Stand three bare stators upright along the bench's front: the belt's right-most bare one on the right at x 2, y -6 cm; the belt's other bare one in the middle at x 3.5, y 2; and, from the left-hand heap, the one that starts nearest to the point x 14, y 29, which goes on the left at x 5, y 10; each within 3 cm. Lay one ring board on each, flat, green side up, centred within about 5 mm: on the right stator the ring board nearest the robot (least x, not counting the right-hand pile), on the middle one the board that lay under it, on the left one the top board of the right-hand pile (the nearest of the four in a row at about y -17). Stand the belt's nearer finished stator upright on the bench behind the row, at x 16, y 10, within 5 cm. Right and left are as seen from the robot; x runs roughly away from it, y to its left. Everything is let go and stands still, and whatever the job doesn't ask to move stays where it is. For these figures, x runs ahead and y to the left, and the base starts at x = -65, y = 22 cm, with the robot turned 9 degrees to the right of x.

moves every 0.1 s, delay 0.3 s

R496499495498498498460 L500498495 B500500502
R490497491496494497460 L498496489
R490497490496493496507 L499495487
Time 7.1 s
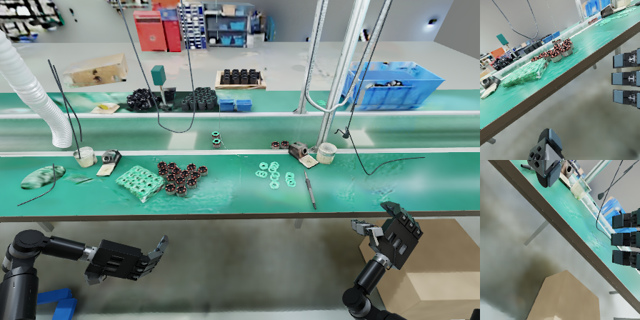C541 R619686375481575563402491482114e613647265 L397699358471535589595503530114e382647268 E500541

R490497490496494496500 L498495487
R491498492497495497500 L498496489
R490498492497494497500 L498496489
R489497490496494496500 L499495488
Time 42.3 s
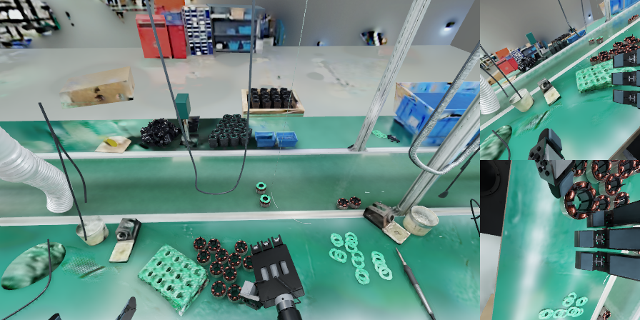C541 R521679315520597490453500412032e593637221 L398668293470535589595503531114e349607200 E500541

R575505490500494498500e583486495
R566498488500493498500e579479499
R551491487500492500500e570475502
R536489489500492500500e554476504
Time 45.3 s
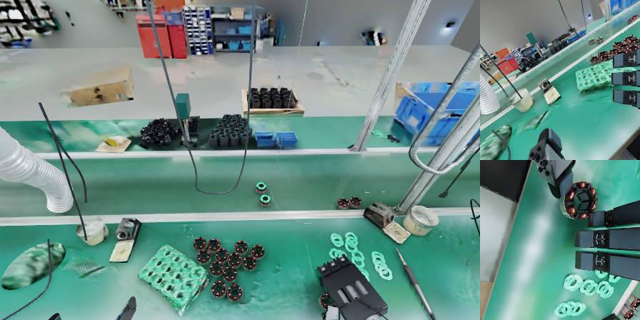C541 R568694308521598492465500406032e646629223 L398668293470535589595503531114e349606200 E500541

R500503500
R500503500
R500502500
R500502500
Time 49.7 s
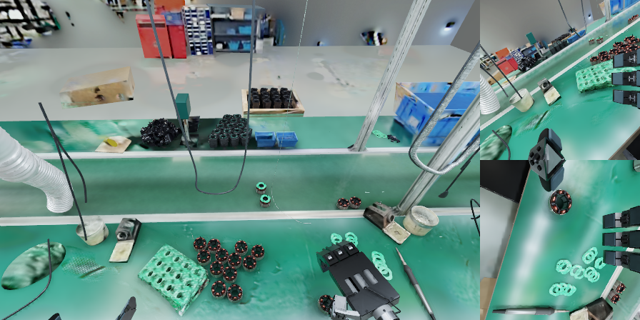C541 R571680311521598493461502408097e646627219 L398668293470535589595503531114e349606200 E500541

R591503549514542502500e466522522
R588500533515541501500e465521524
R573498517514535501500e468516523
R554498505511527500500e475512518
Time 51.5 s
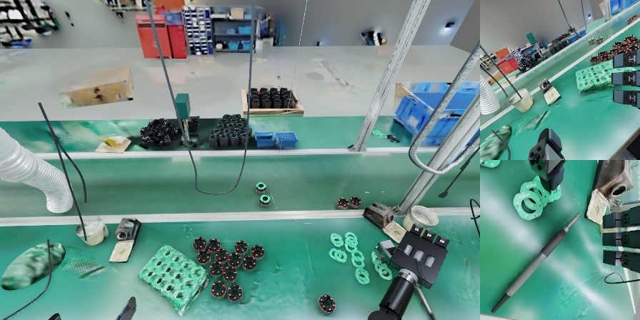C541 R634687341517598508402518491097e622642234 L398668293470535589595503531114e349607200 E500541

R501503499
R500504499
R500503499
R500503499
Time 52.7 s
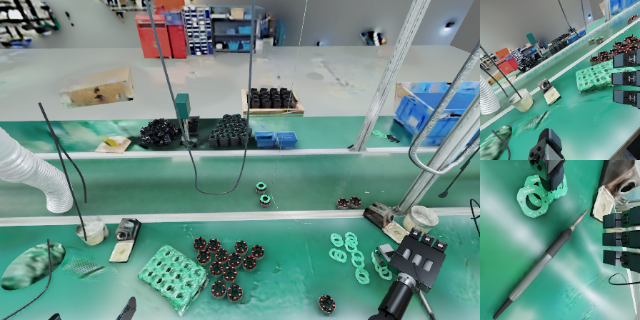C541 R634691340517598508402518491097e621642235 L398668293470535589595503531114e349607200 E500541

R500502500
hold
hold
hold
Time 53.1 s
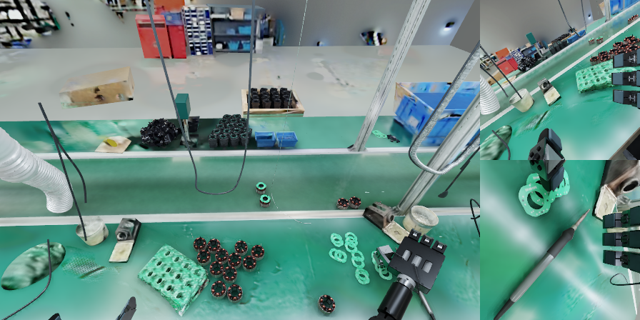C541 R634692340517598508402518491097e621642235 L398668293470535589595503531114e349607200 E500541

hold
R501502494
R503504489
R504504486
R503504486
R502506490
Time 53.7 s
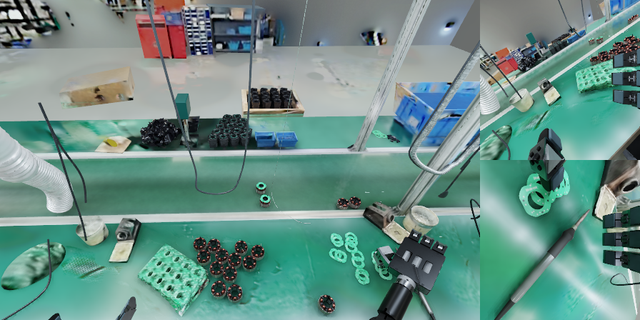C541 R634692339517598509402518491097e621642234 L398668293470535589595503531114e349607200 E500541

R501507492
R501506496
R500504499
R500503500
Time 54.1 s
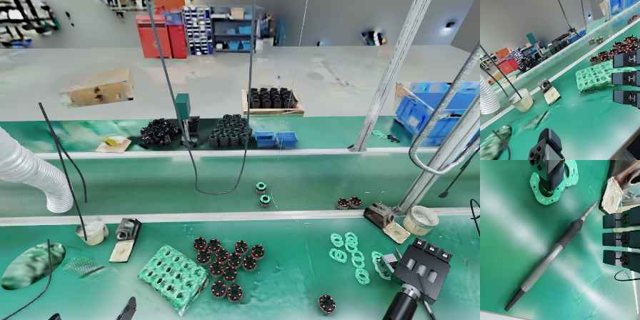C541 R635694334517598509402518491097e622641232 L398668293470535589595503531114e349607200 E500541

R500503500
R501502496
R502501492
R502501491
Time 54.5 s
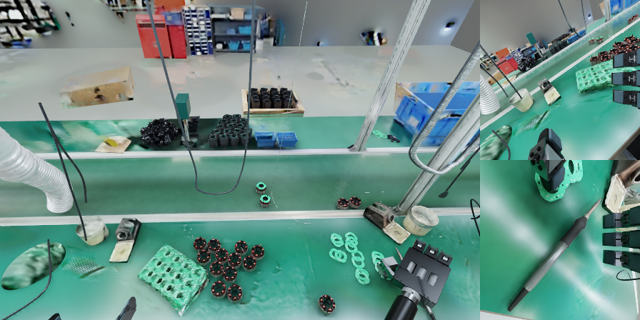C541 R635696333517598509402518491097e622641231 L398668293470535589595503531114e349607200 E500541

R501501491
R502501489
R502501486
R502501488
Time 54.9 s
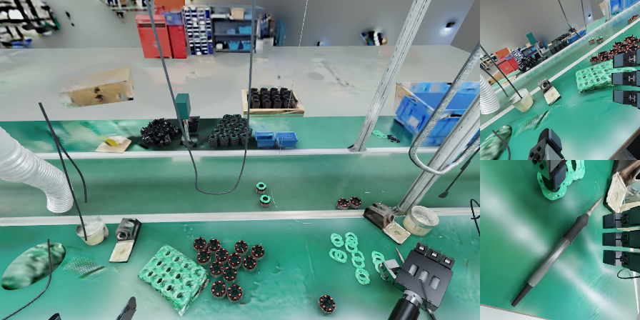C541 R636696331517598510402518491097e623640230 L398668293470535589595503531114e349606200 E500541

R502500488
R503500486
R503501487
R502501487
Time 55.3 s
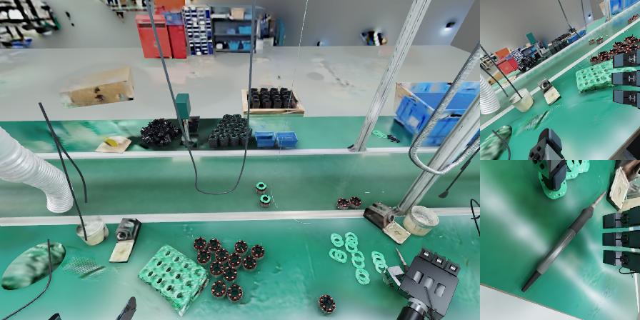C541 R636696326517598510402518491097e624639227 L398668293470535589595503531114e349606200 E500541

R502500486
R502500487
R501497495
R500493502
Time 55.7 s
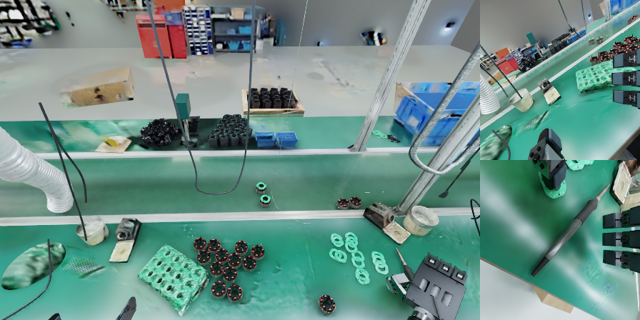C541 R637696321517598510402518491097e625637223 L398668293470535589595503531114e349606200 E500541

R499495507
R498498509
R498500508
R498499508
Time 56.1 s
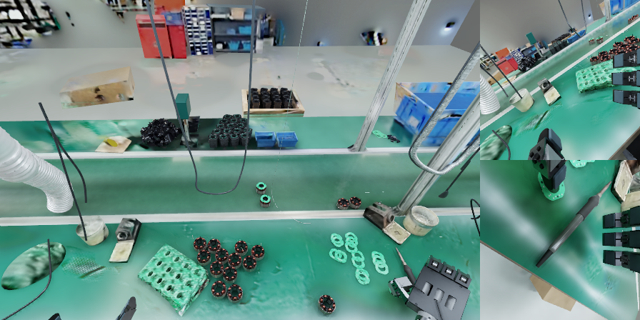C541 R637695319517598508402518490097e626636222 L398668293470535589595503531114e349607200 E500541

R499499508
R499500507
R499500506
R499500505
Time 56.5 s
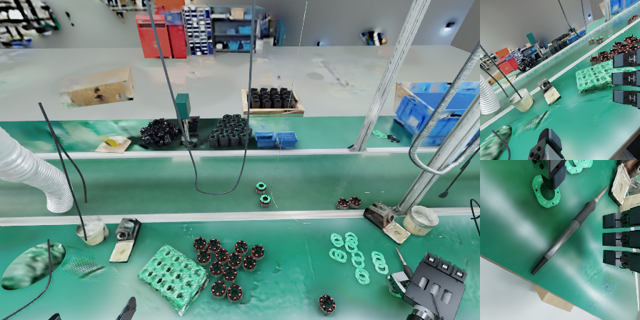C541 R636694322517598508402518490097e625637223 L398668293470535589595503531114e349607200 E500541

R499500505
R499500504
R500500504
R500500504
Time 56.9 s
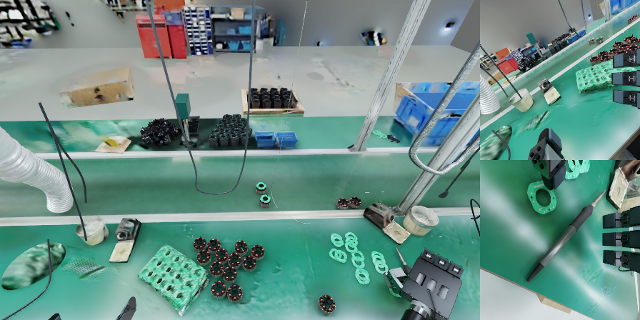C541 R636694325517598509402518490097e624638225 L398668293470535589595503531114e349607200 E500541

R499500503
R500500503
R500500503
R499500503
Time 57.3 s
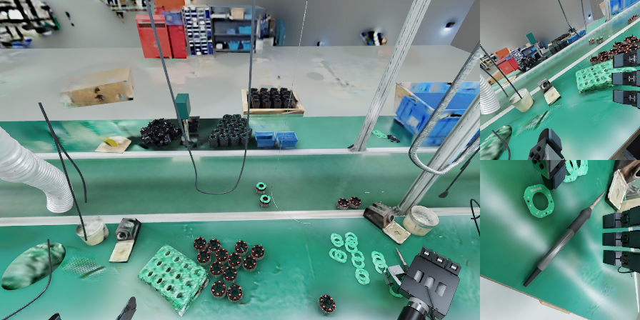C541 R635694326517598509402518490097e624638226 L398668293470535589595503531114e349607200 E500541

R500500502
R500500502
R500500503
R500500503
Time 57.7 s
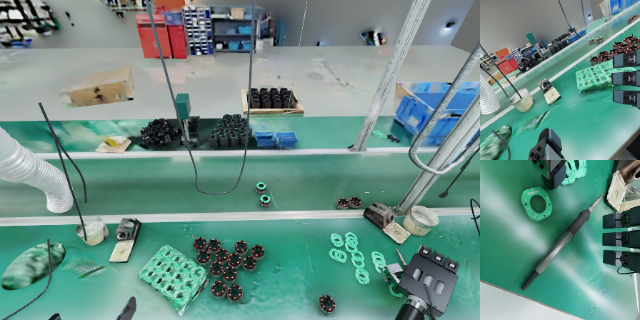C541 R635694327517598509402518490097e624639227 L398668293470535589595503531114e349607200 E500541

R499500503
R499500502
R500500502
hold
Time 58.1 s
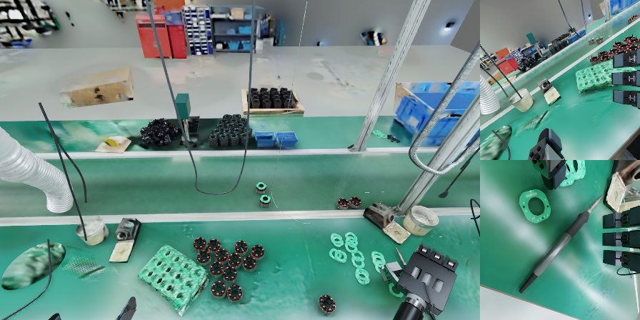C541 R635694329517598509402518490097e623639227 L398668293470535589595503531114e349607200 E500541

hold
hold
hold
R503504500500503500500
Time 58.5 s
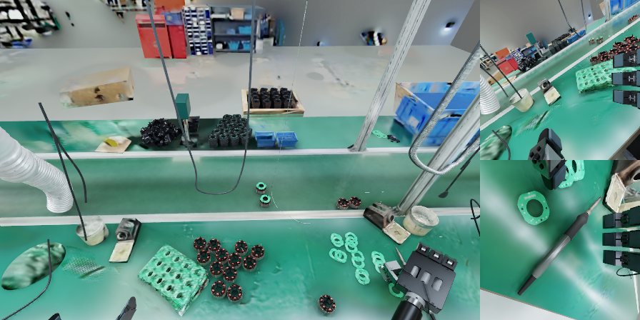C541 R635694329517598509402518490097e623639228 L398668293470535589595503531114e349607200 E500541

R506507500500506500500
R504505500500504500500
R500503500
R500503500
R500503500
R501501495
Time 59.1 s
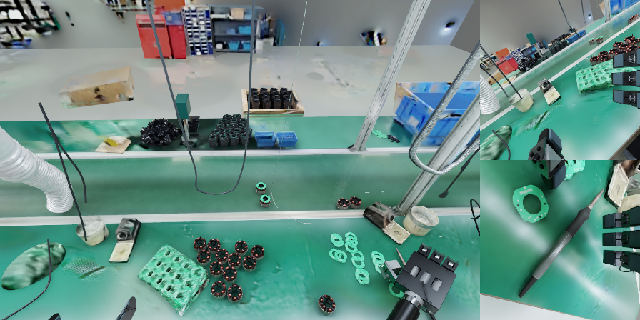C541 R637696329518598507402518495097e621641230 L398668293470535589595503531114e349607200 E500541

R501500490
R501500492
R501501492
R501501491
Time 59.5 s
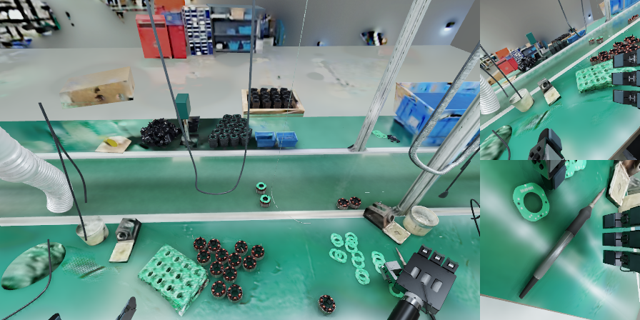C541 R637696329518598508402518496097e621640230 L398668293470535589595503531114e349607200 E500541

R501500491
R501500492
R501500492
R501500493
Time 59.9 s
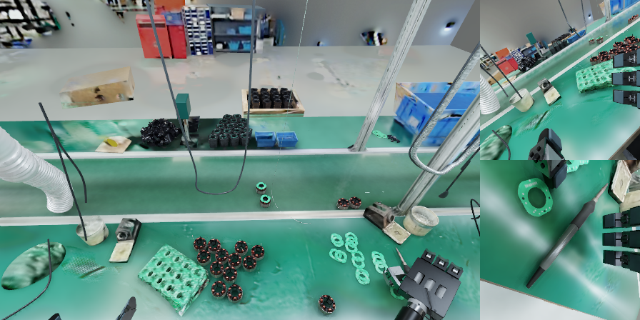C541 R638696325518598508402518496097e622639227 L398668293470535589595503531114e349607200 E500541

R501501495
R501501495
R500500495
R500500495
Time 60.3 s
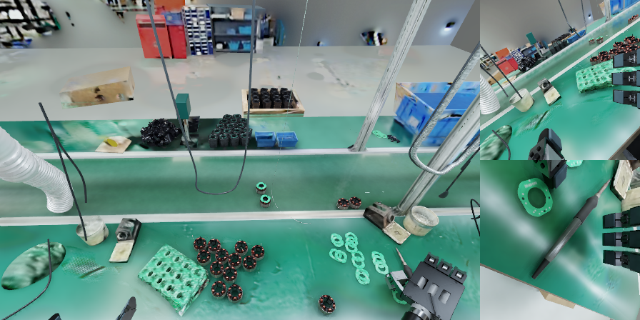C541 R638696322518598508402518496097e622639225 L398668293470535589595503531114e349607200 E500541

R501501496
R501501496
R500500496
R500500496
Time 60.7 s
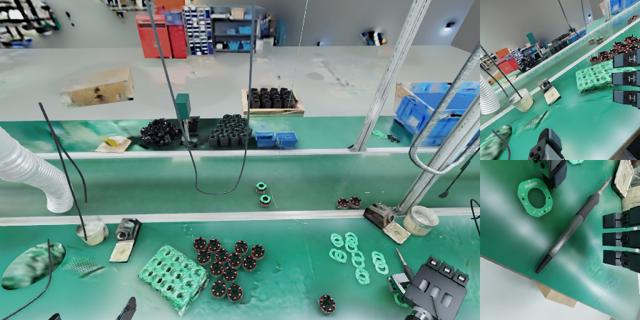C541 R638696320518598508402518496097e623638224 L398668293470535589595503531114e349607200 E500541

R501500497
R501500497
R501500497
R500500497
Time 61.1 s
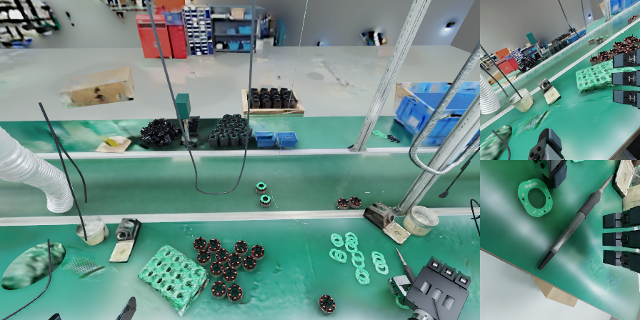C541 R638696319518598508402518496097e623638223 L398668293470535589595503531114e349607200 E500541

R500501497
R501501497
R501500497
R500500497
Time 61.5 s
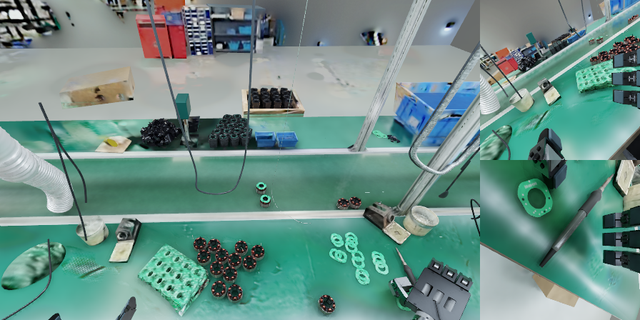C541 R638696318518598508402518496097e623637223 L398668293470535589595503531114e349607200 E500541

R500500497
hold
hold
hold
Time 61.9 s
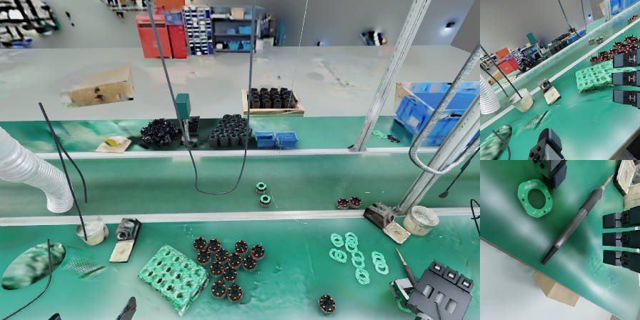C541 R639696317518598508402518496097e623637222 L398668293470535589595503531114e349607200 E500541

hold
R499500498500497500500
R497500495500493500500
R498501491500495500500
R501501489
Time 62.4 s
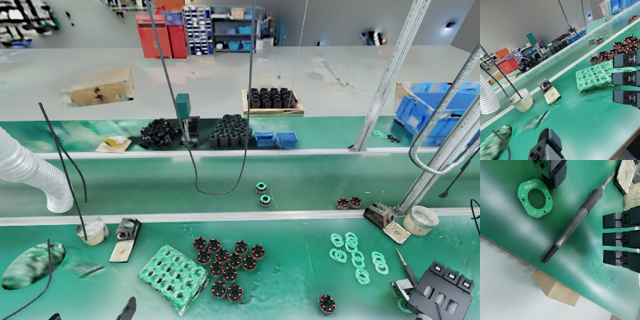C541 R638697316517598508402518495097e624636221 L398668293470535589595503531114e349607200 E500541

R502500490
R502500491
R502500492
R501500493
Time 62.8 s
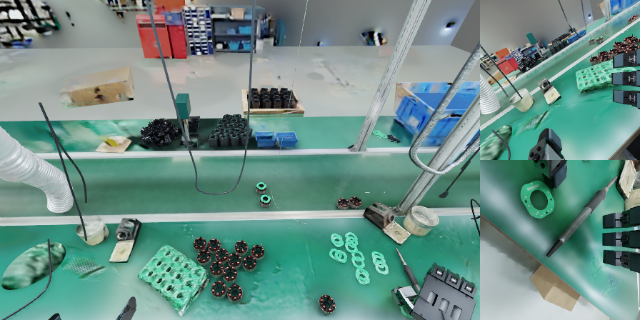C541 R638696313517598509402518490097e627634219 L398668293470535589595503531114e349607200 E500541

R501500494
R501500494
R501500494
R501500494
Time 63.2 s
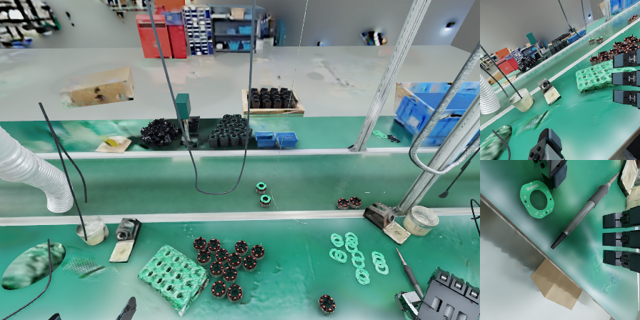C541 R639696310517598509402518490097e628633217 L398668293470535589595503531114e349607200 E500541

R501500496
R501500497
R501500497
R500500496
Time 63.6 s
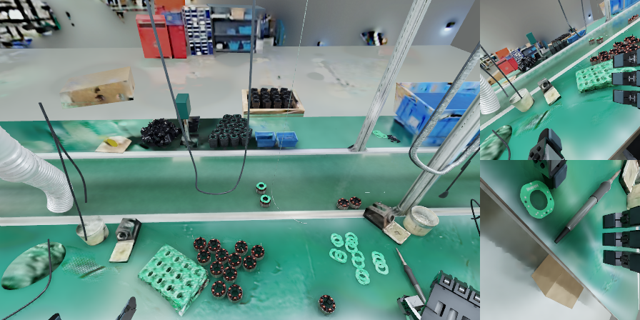C541 R639696307517598509402518490097e628632216 L398668293470535589595503531114e349607200 E500541

R500501496
R501500497
R501500498
R501500497
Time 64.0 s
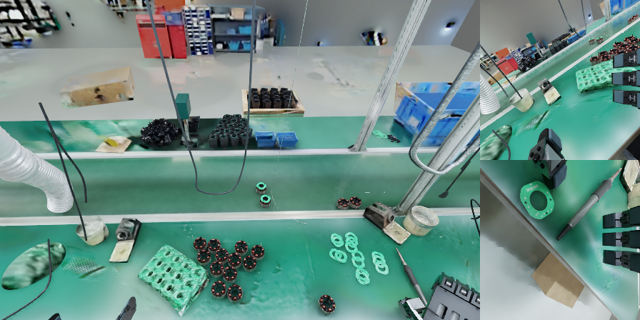C541 R639696306517598509402518490097e628632215 L398668293470535589595503531114e349607200 E500541

R500500497
R500500497
R501500497
R501500498
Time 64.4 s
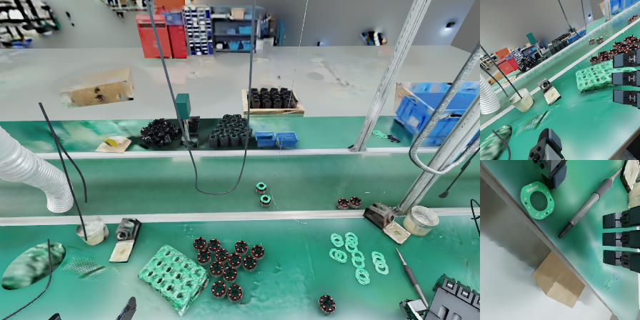C541 R639696305517598509402518489097e629631214 L398668293470535589595503531114e349607200 E500541

R500500498
R500500497
R500500498
hold
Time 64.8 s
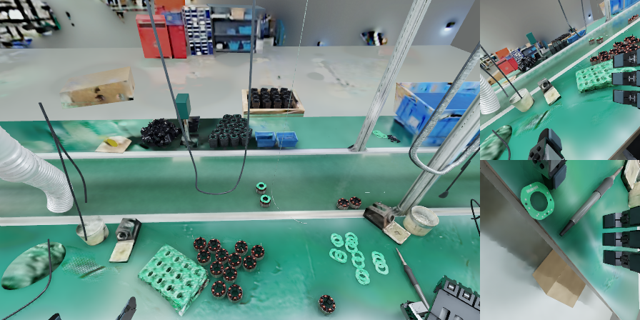C541 R640696304517598509402518489097e629631214 L398668293470535589595503531114e349607200 E500541

hold
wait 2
R500495500500500500460
R500489499500500500460
R499494497500507501507
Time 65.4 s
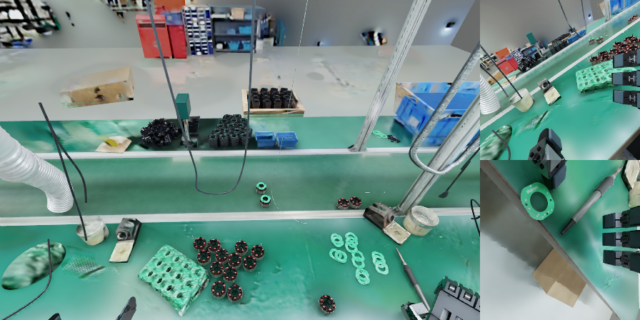C541 R640696303517598509402518490097e629631213 L398668293470535589595503531114e349607200 E500541

R498500496499514502500
R495502496499516503500
R494503495499516503500
R496502495500517503500
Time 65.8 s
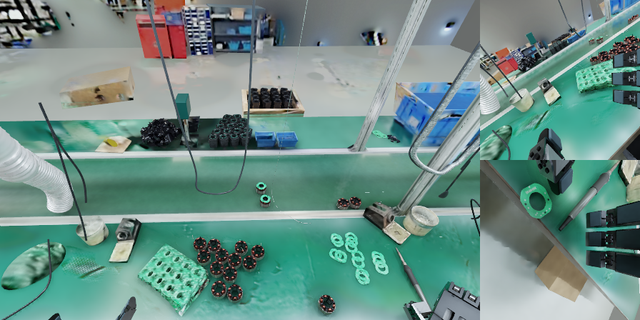C541 R640694302517598507402518496056e626631213 L398668293470535589595503531114e349607200 E500541

R497502495500516503500
R497502496499516503500
R497501496499516502500
R497501496499516502500
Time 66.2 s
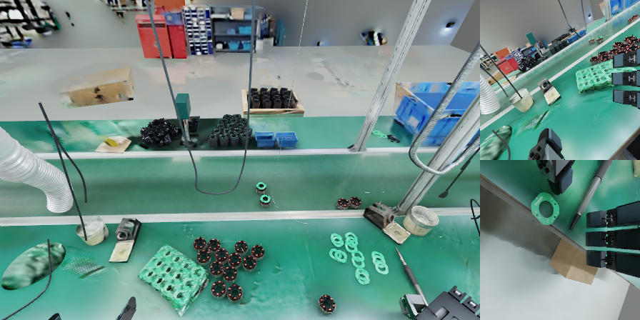C541 R638695300514599502403514520056e613635217 L398668293470535589595503531114e349607200 E500541

R497501496499516503500
R496501496499516503500
R496501496499516503500
R496501497499516503500
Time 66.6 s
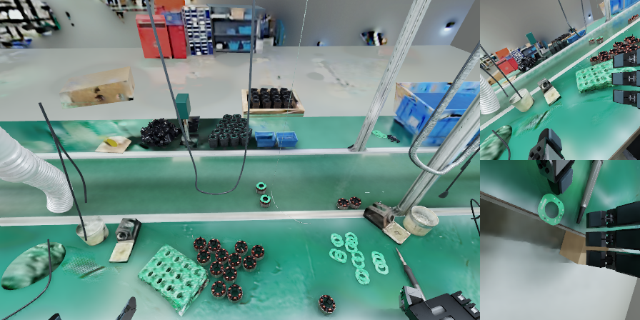C541 R637695298511599497410511542056e602639224 L398668293470535589595503531114e349607200 E500541

R496501497499515502500
R497501499500509501500
R497501499500509501500
R497500498499511502500
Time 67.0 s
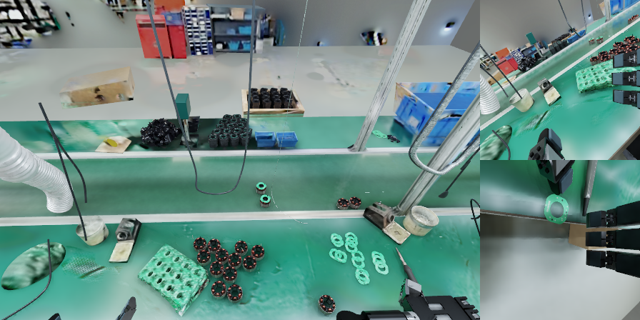C541 R636696296506600493422509562057e594641233 L398668293470535589595503531114e349607200 E500541

R497500498499510502500
R498501498500509501500
R498501498500508501500
R497501499500508501500
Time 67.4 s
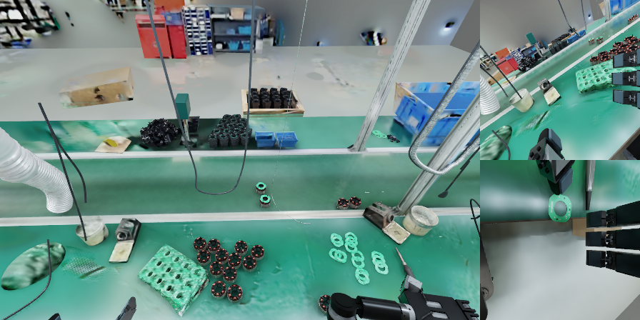C541 R635696295503600491432508573057e589642241 L398668293470535589595503531114e349607200 E500541

R497501499500508501500
R498501499499508501500
R498501499499508501500
R498501500500507501500
